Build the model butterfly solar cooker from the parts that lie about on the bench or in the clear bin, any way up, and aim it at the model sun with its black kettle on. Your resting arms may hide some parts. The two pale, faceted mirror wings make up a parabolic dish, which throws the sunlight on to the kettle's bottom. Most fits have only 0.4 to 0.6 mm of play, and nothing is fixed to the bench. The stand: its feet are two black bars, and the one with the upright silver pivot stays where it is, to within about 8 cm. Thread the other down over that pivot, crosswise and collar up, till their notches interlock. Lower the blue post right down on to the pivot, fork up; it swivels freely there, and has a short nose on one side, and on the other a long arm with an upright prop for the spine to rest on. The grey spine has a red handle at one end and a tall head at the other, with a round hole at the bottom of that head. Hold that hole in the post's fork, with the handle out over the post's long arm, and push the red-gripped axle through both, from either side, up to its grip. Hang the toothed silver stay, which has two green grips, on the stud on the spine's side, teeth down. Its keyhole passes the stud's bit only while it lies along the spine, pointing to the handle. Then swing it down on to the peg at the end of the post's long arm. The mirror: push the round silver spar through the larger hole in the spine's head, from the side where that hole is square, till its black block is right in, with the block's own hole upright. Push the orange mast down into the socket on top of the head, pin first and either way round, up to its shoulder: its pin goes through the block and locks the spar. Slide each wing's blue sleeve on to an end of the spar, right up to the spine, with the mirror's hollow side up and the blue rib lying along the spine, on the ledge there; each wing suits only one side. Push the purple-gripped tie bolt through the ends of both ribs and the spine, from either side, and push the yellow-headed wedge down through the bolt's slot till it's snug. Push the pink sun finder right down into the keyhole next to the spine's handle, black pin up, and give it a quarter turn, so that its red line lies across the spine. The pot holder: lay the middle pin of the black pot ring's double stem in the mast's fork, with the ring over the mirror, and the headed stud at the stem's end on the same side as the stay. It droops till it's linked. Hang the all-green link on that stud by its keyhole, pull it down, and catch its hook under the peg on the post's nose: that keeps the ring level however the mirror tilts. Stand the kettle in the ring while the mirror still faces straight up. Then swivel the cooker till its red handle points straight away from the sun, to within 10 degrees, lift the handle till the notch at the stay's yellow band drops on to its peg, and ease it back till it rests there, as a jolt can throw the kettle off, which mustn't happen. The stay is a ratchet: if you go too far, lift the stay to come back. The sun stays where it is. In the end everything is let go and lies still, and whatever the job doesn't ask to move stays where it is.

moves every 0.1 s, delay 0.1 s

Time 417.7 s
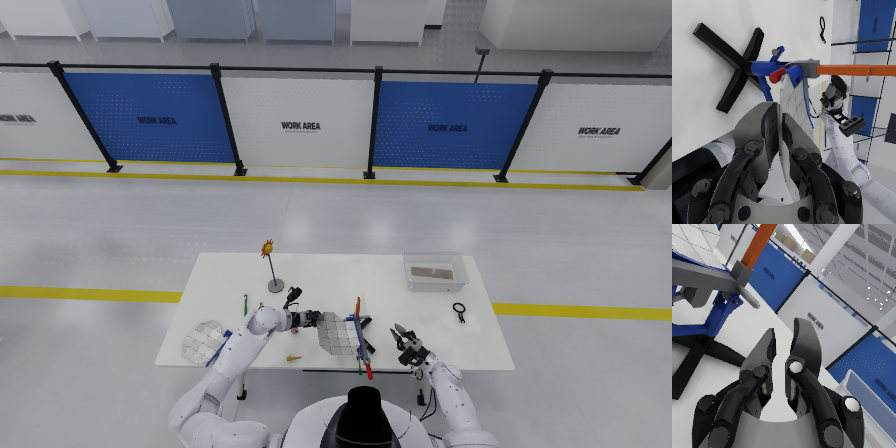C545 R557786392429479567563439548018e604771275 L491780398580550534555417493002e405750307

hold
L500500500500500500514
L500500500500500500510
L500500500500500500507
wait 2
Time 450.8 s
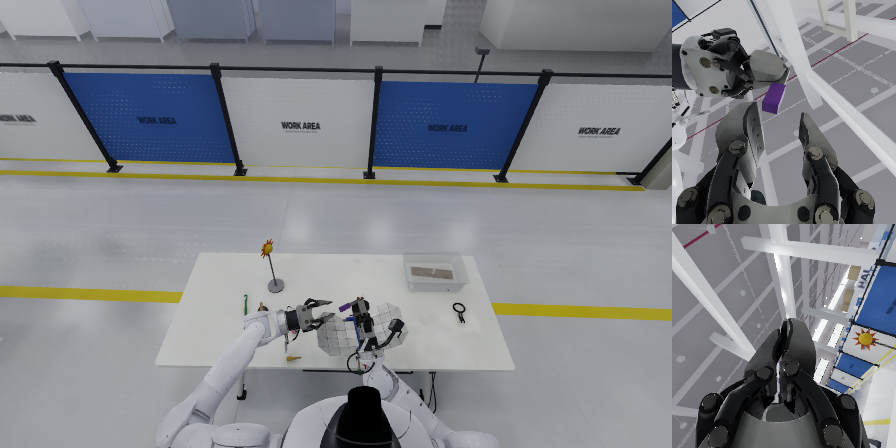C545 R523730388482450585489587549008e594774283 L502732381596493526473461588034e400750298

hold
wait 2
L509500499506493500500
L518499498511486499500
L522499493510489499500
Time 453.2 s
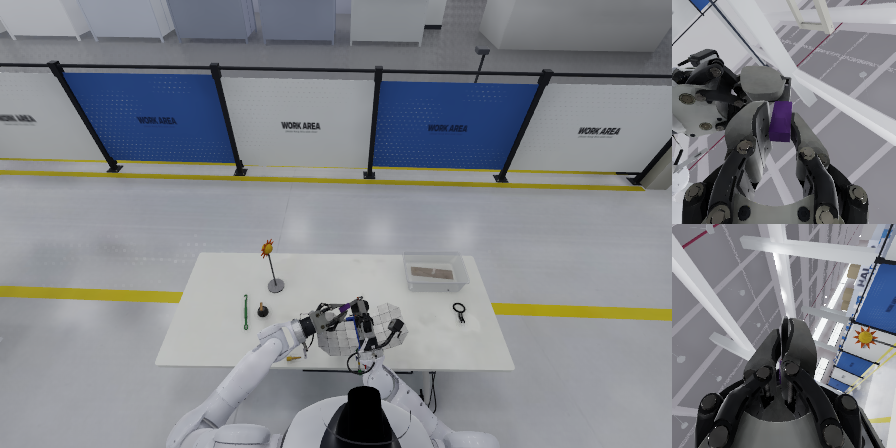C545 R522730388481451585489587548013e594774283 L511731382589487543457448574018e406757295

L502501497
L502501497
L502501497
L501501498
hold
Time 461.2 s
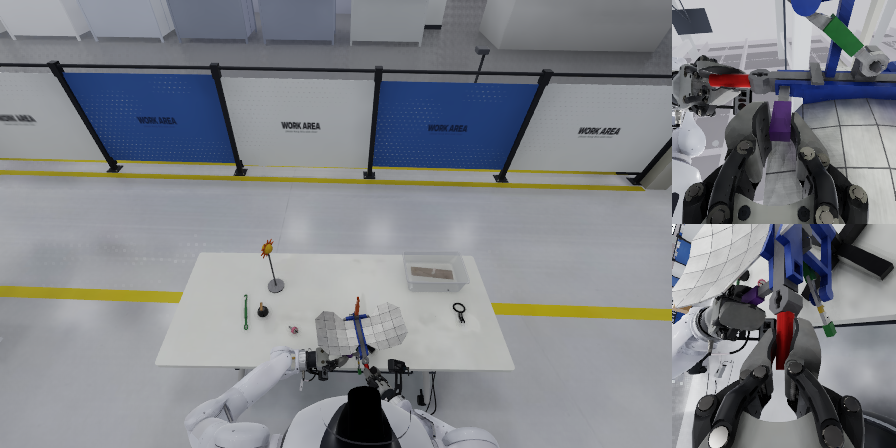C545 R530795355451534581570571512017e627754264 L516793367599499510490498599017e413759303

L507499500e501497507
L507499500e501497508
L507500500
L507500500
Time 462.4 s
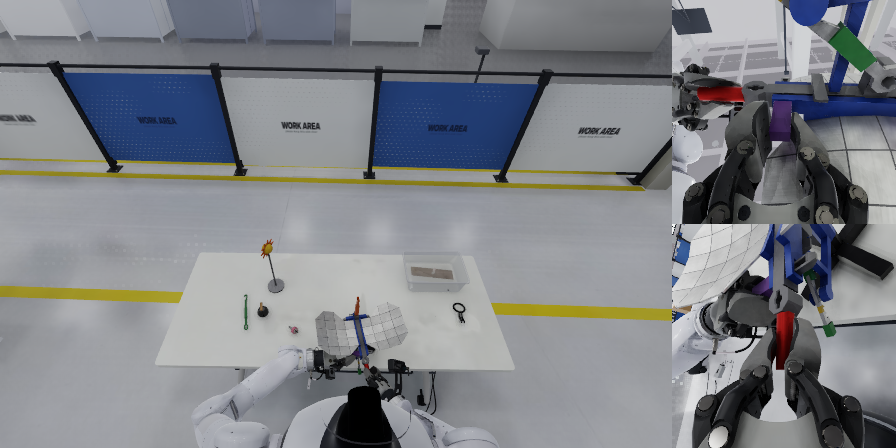C545 R530795355451534581570571512017e627754264 L522793368599498510490498599017e416760306

hold
hold
hold
R500500499500500500514 L501499499500501500514
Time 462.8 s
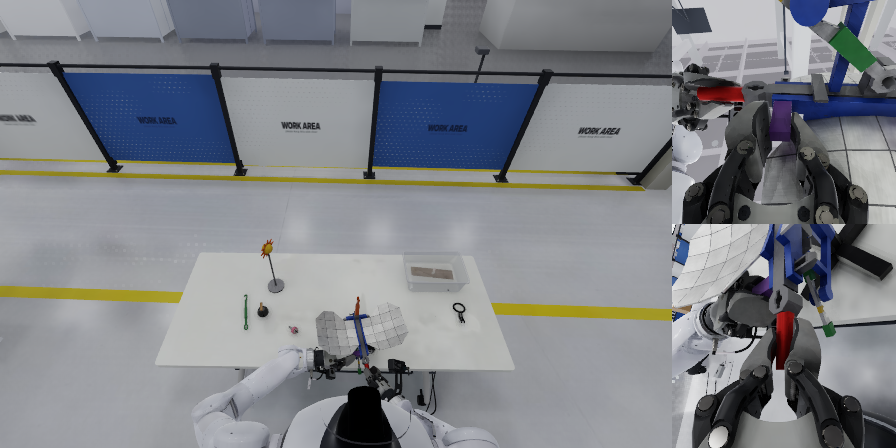C545 R530795355452534581570571512017e627754264 L522793368599498510490498599017e416759307

R500500499500500500511 L500499499500501500511
R499500499500500500508 L500500499500500500509
R499499499
R498498499
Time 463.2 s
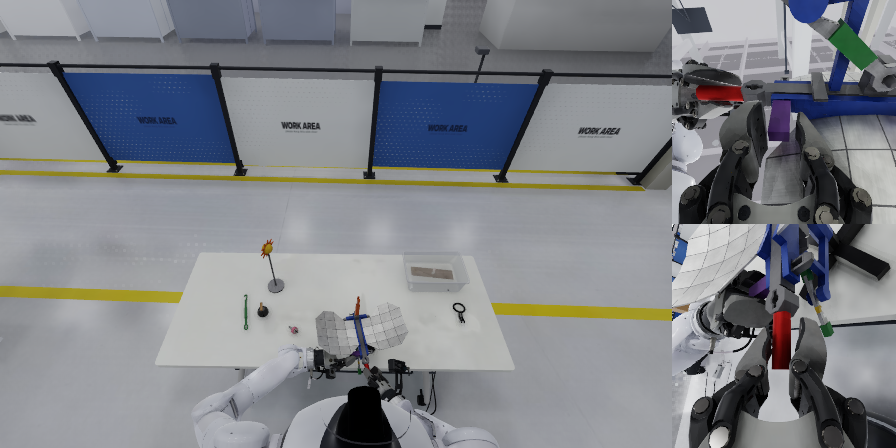C545 R531795355452534581570570512027e627754264 L523793368600498510490498600027e416759307

R498498499
R498498500
R499499500
R506494495 L490500499
R513488491 L481500498
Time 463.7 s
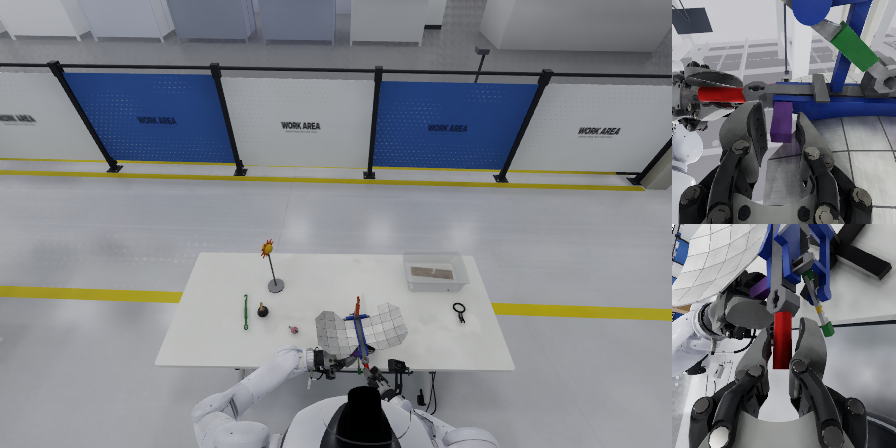C545 R531795354452534581570570512027e627753264 L522793368600498509491498600027e415759307

R515487491 L478501498
R513487492 L480501499
R521494497508505496500 L468503507500494506500
R529500502517510492500 L455506516500489513500
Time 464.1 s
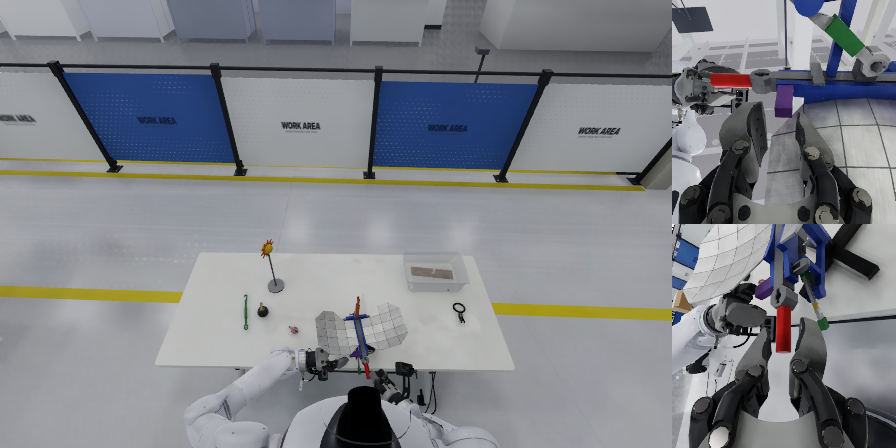C545 R537790351453532582571569513027e632747262 L514794367599500511489498599027e410756305

R534512502519513489500 L446507515499488519500
R535517503519515488500 L445507511499489522500
R535518504518516487500 L444508507497493524500
R533517503517516487500 L444510505496497525500
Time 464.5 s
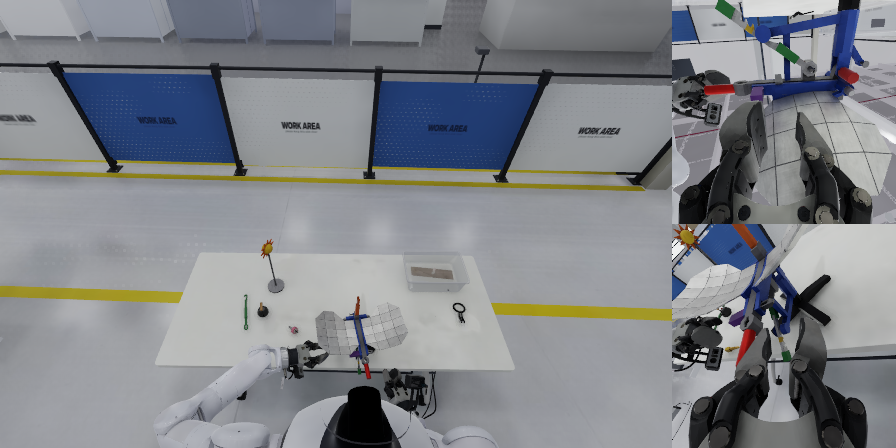C545 R550791353474511596583553516027e629750257 L493798373593528525475495597027e397745298

R523513502512512490500 L444513506495500525500
R515511501507508493500 L444515508494501524500
R508505501503504497500 L445520509494502522500
R504503501 L446525509494503520500
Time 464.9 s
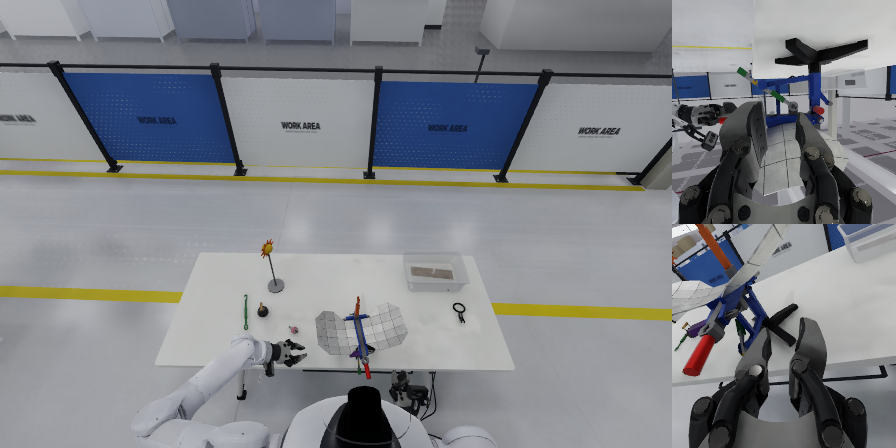C545 R558795354490498599591540510027e622756255 L471806374577560520478495597027e390735297

R502501502 L452528508494504516500
R502501501 L459527509495503512500
R502501501 L473521507497502508500
L483515505498501505500
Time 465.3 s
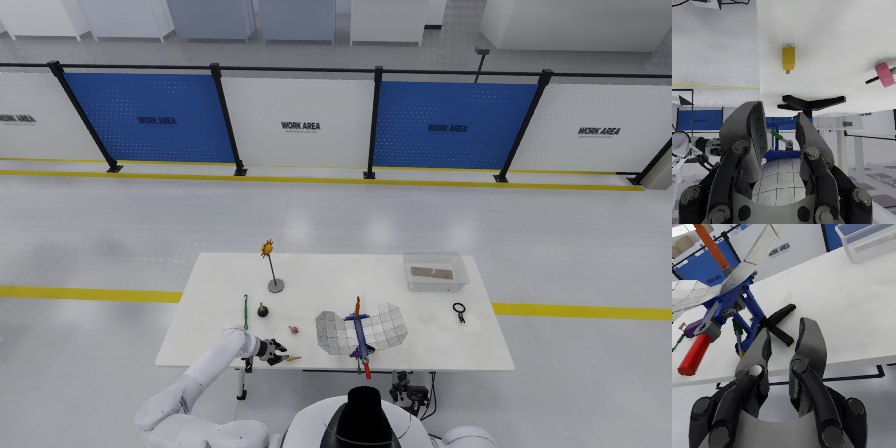C545 R559795354490498600591539510027e622756254 L452817376563577511484499599027e391734301

L493506504
L498501503
L501499502
L501499501
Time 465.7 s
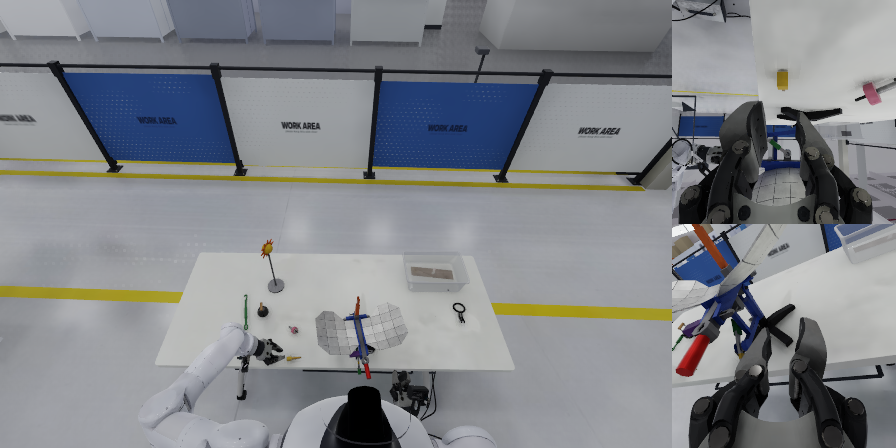C545 R559795354490498600591539510027e622756254 L449820377560579510484500599027e392735302

L501499501
L501500502
L501500501
L501500501
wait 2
L504509501
L508518501
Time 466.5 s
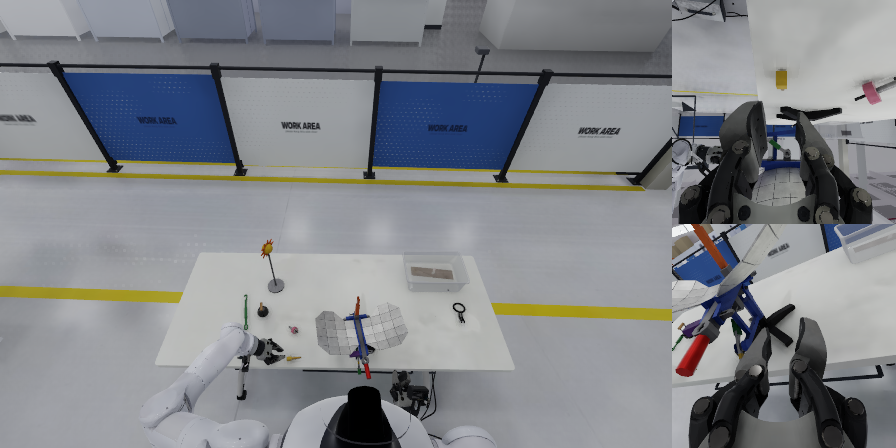C545 R559795354490498600591539510027e622756254 L450820377560579510484499599027e393736303

L510521500500500499500
L509520499
L506516499e505500510
L504512499e503497510
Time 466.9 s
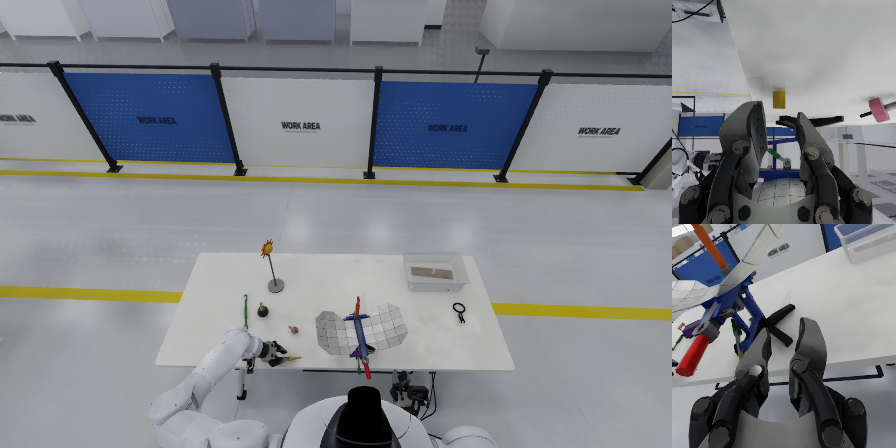C545 R559795354490498600591539510027e622756254 L453827378561578510484499599027e395739305

L501506500
L500504501
L501502500500500499473
L500501500500500500473
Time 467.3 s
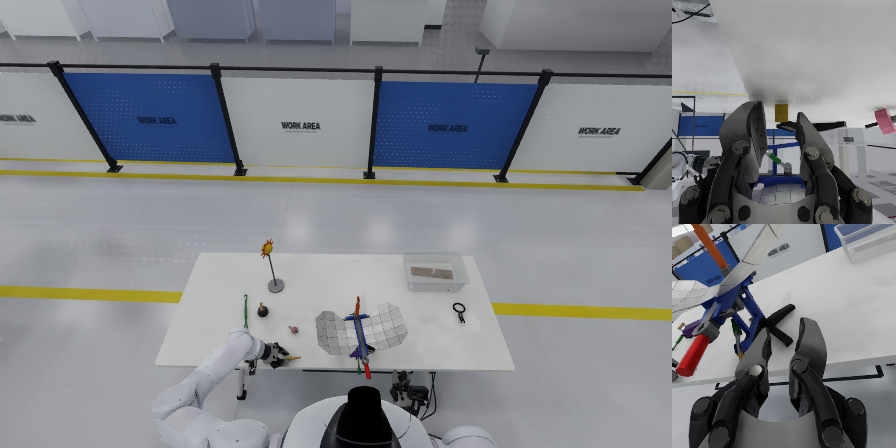C545 R559795354490498600591539510027e622756254 L454830378561578510484499599022e396739307

L499501500499500500484
L499501500499500500490
L499501500500500500490
L499501499500500501490
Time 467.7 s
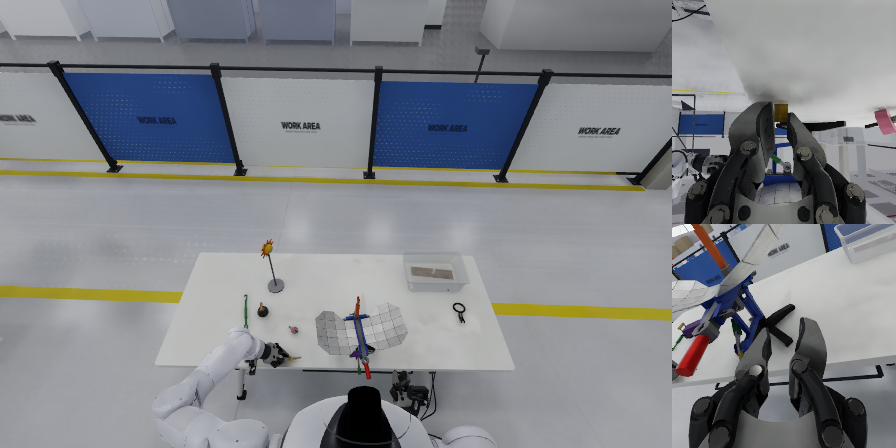C545 R559795354490498600591539510027e622756254 L454830378562578510484500599011e396739307

L499491499
L499480499
L500476502e490482500
L500477503e491482501
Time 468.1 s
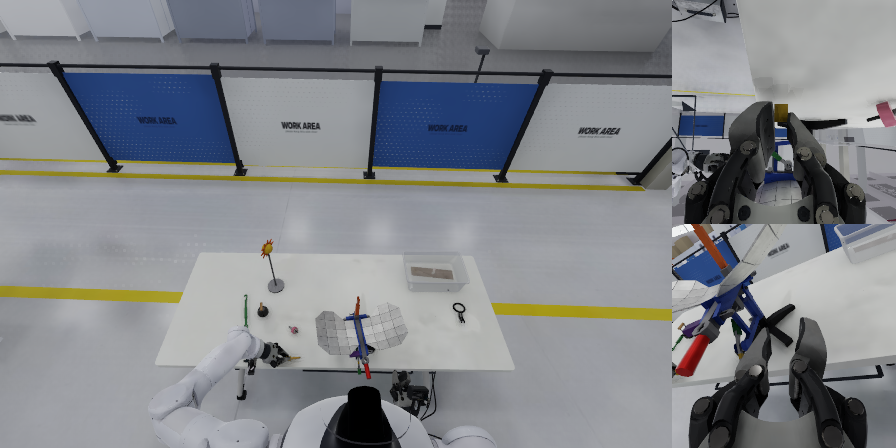C545 R559795354490498600591539510027e622756254 L454826377561579509484501599011e395737306

L499485501
L499488502
L500494501
L500496501
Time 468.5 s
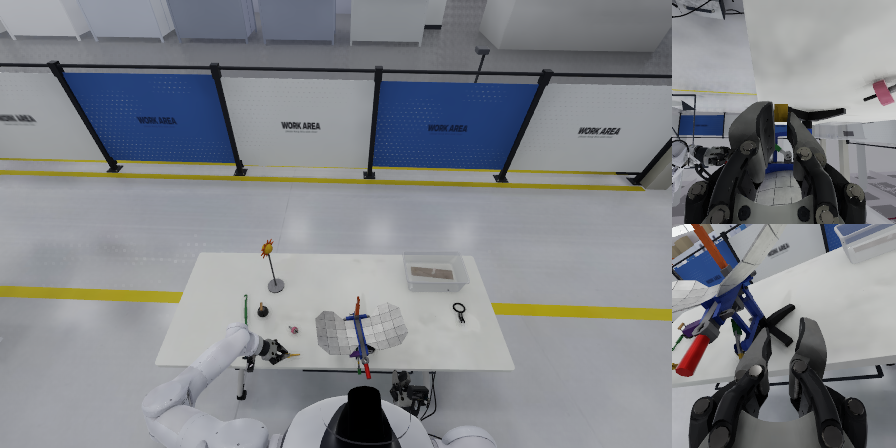C545 R559795354490498600591539510027e622756254 L454821377561579509484500599011e393733306

L500498501
L500498501
L500498501
L500498501
L501498501
L501498501
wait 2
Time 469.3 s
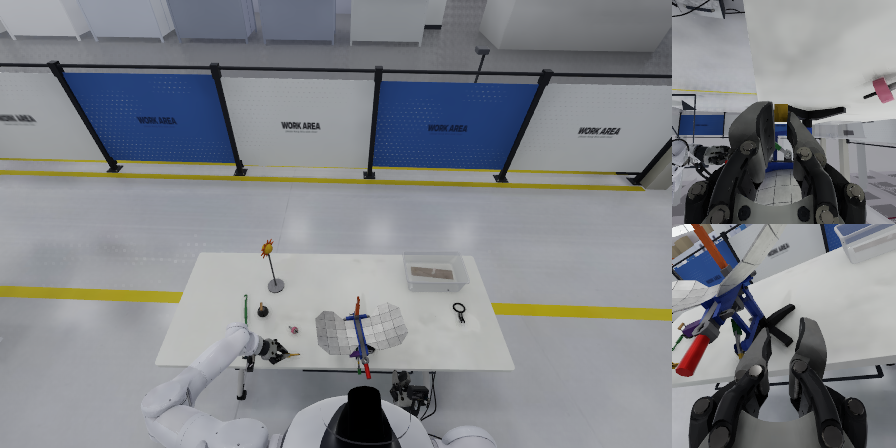C545 R559795354491498600591539510027e622756254 L454820377561579510484500599011e392732306

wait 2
L503475510507505497490
L506450519513511494490
L508436526517513493490
L509437525518513494490
L511438521519514496490
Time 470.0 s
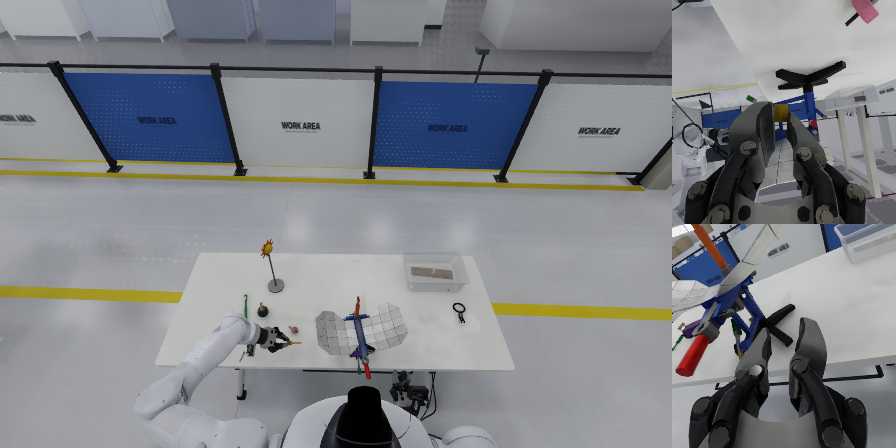C545 R559795354491498600591539510027e622756254 L457801384569571513499483599011e391728307

L513438520520515497490
L518438518521516498490
L520439516522516499490e500482509
L524444512524517500490e500482509
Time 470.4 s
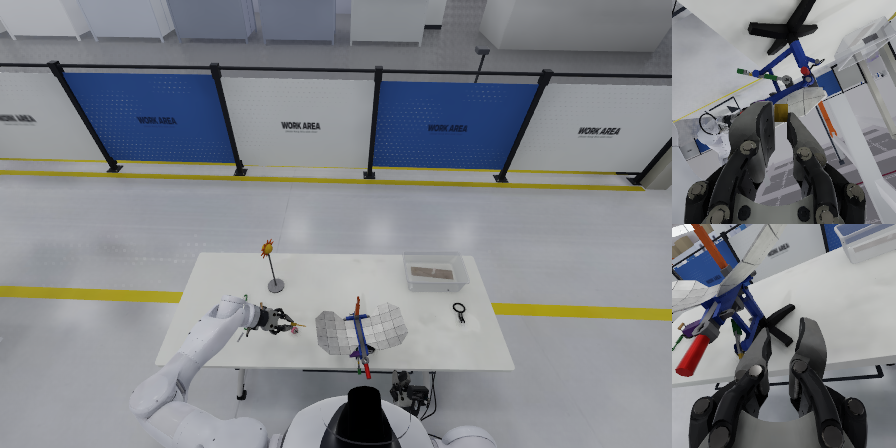C545 R559795354491498600591539510027e622756254 L463777391576563516519456588011e390722309

L525449508524517502490
L528456503524518503490
L531460500525518503490
L534468496524518503490
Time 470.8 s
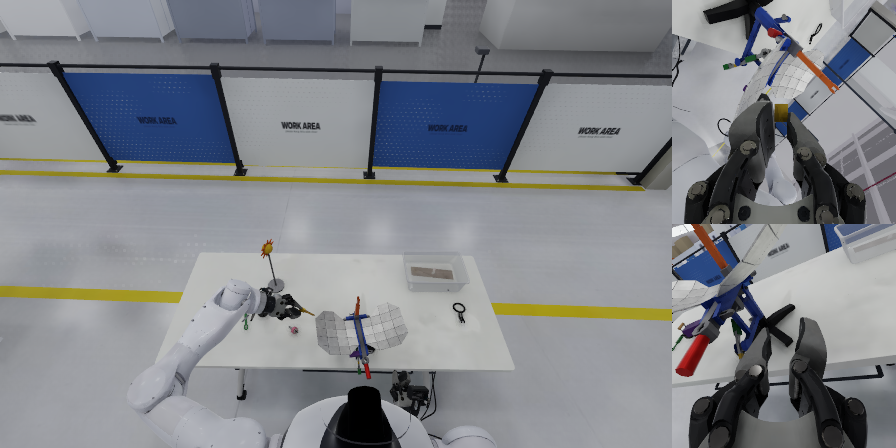C545 R559795354491498600591539510027e622756254 L473757394579559518539430560011e390717312

L535473494524518504490
L536479491524518505490
L536484488524518505490
L537491485523518506490
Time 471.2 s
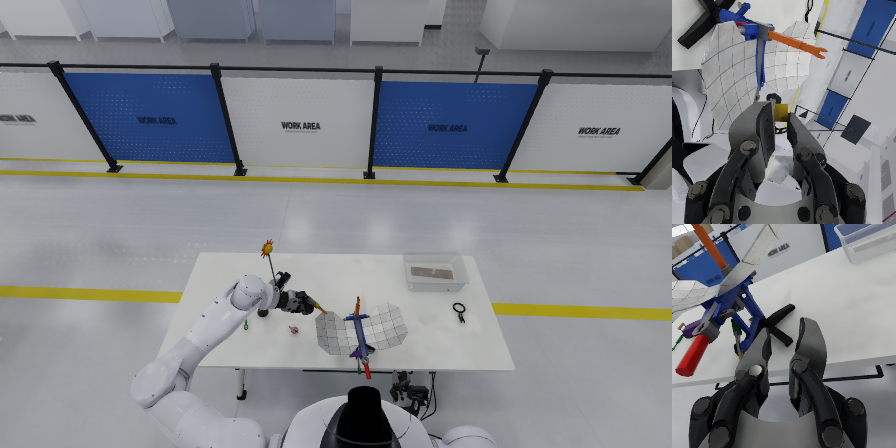C545 R559795354491498600591539510027e622756254 L486747392580557519553418521011e392715315

L537496483523518506490
L538500482523518506490
L537504481523518507490
L537508480523518508490
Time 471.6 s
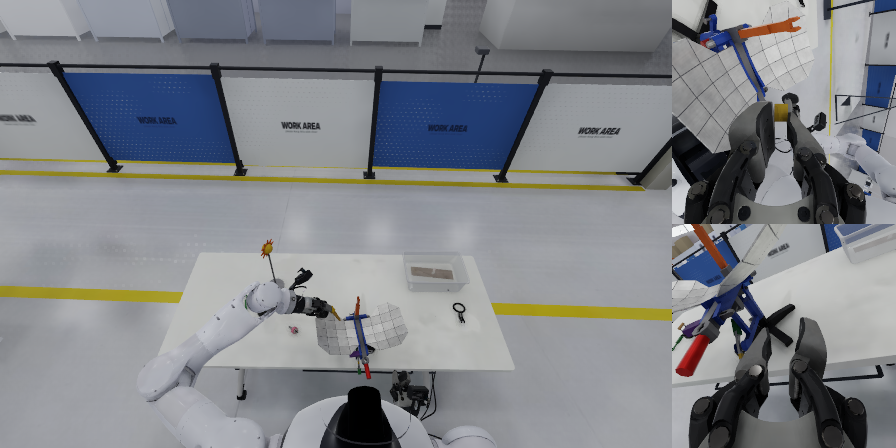C545 R559795354491498600591539510027e622756254 L500745386580557519560423478011e395715319

L536511480522519508490e513509514
L535515480521519508490e514511515
L535518480521519508490
L533521481520520509490
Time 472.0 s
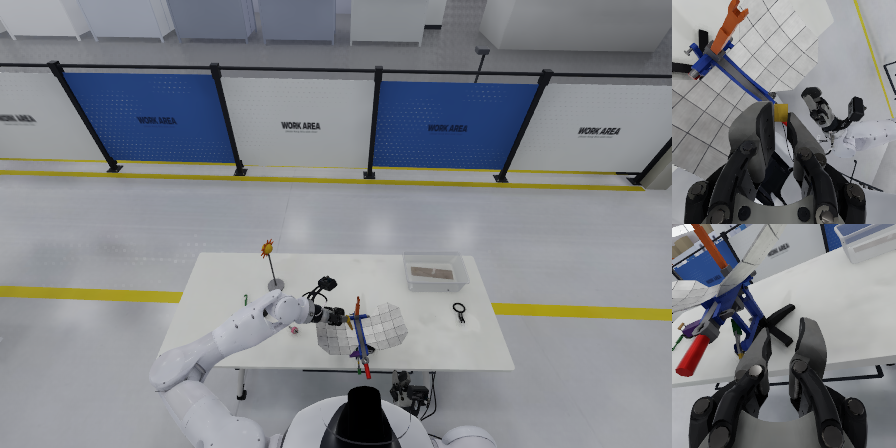C545 R559795354491498600591539510027e622756254 L513750379578560519558445440011e400717324

L532522482520520510490
L529524484519520511490
L528525484518521512490
L524525489515520513490
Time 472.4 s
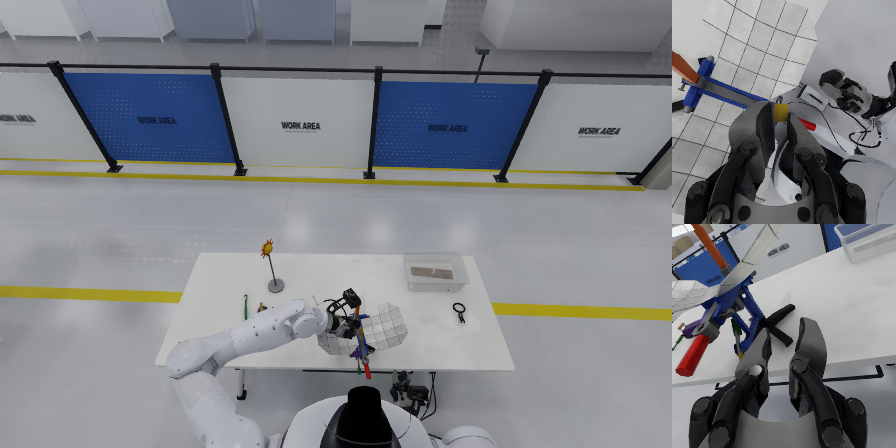C545 R559795354491498600591539510027e622756254 L525759373573566516542474413011e407718331

L521525492514519513490
L518525495511516512490
L515525495508513510490e525505514
L511523498505509507490e519508509
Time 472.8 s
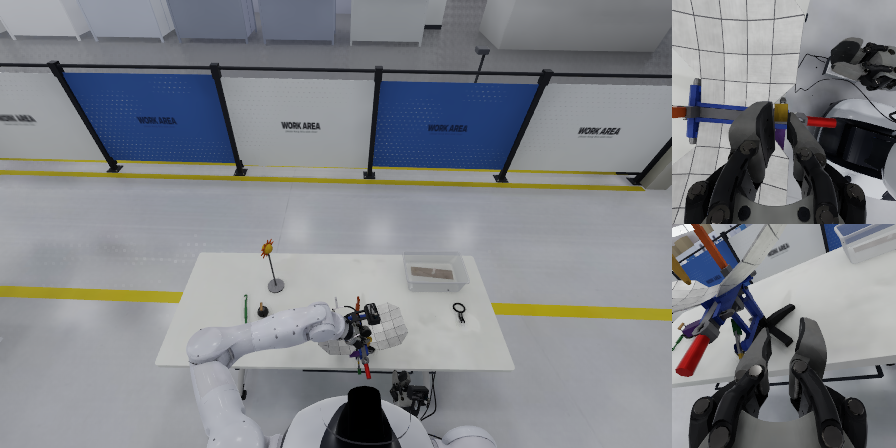C545 R559795354491498600591539510027e622756254 L532768370565575512521497402011e417717338

L508523498502505505490
L504518499501502503490
L502513499
L501507499
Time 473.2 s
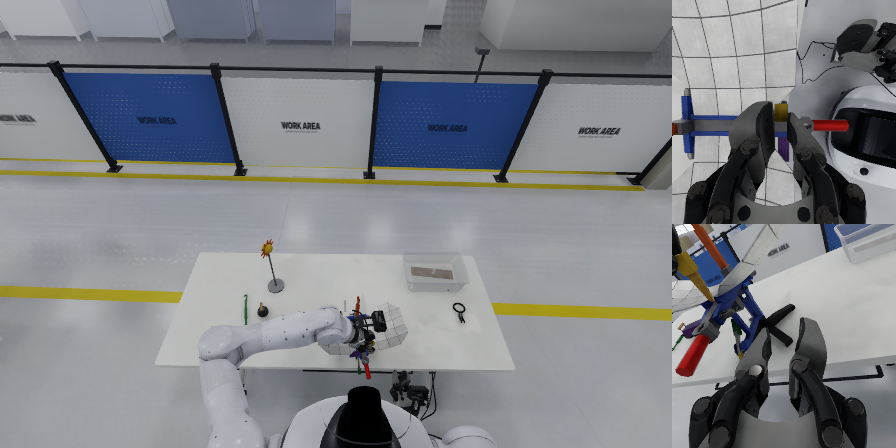C545 R559795354491498600591539510027e622756254 L535775370561578511515502401011e421719340

L500504499
L500502499
L500502499
L500502499
L500502499
L500502499
hold
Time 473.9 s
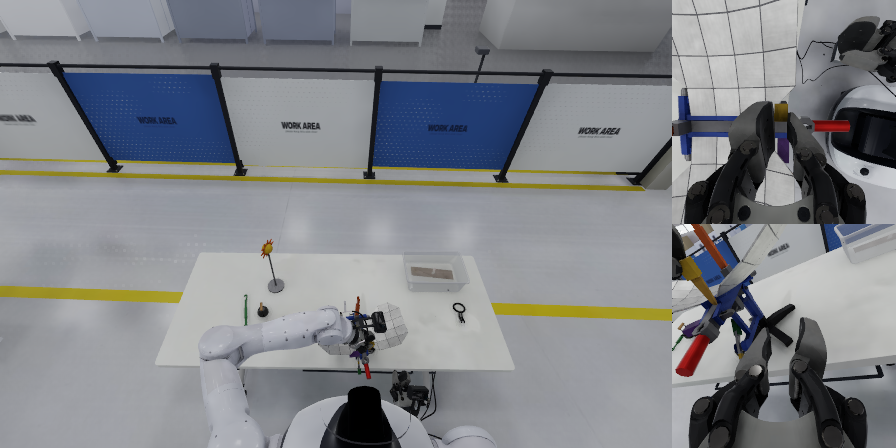C545 R559795354491498600591539510027e622756254 L535776370561578511515502401011e422719340

hold
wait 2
L501503500499501499490
L501506501
L500506502499500499490
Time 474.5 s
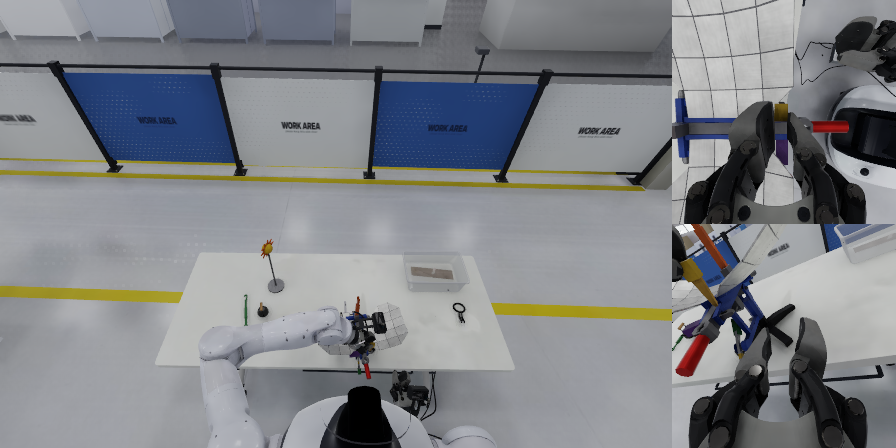C545 R559795354491498600591539510027e622756254 L535777370562578510514502401011e422720340

L500506501
L499507501
L499507501
L499506501
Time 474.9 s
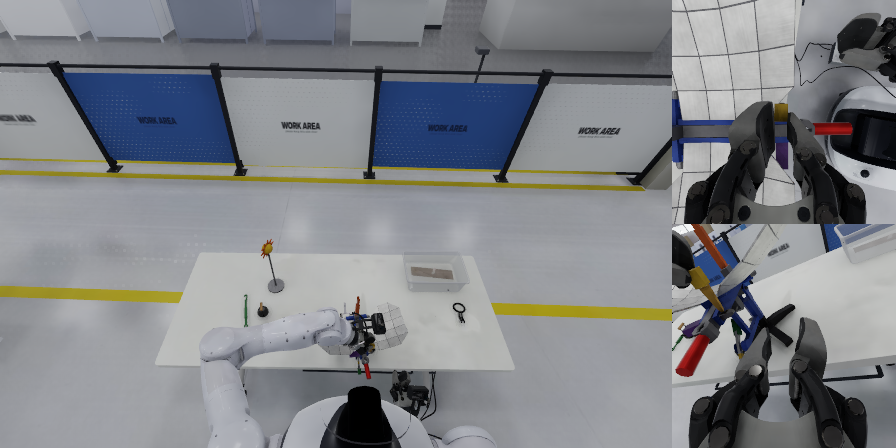C545 R559795354491498600591539510027e622756254 L535779370562578509514501401011e422721340

L499507502
L499506501
L499507501
L500507500
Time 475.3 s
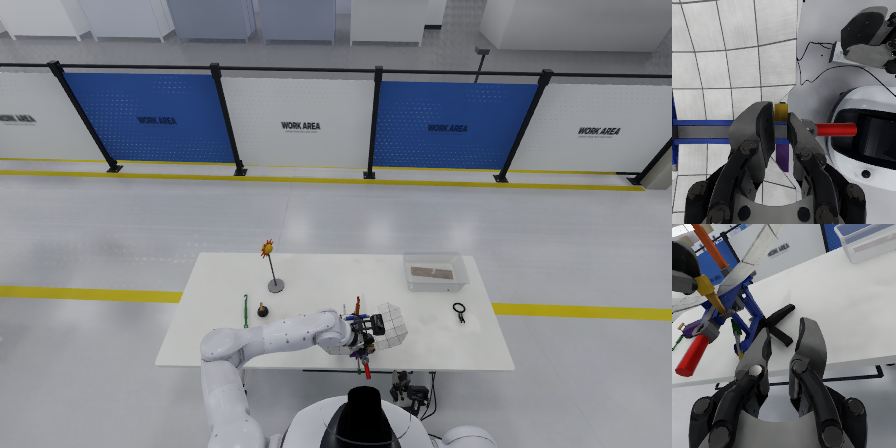C545 R559795354491498600591539510027e622756254 L535782370562577509514501401011e422722340

L499507500
L499506500
L499507501
L499507501
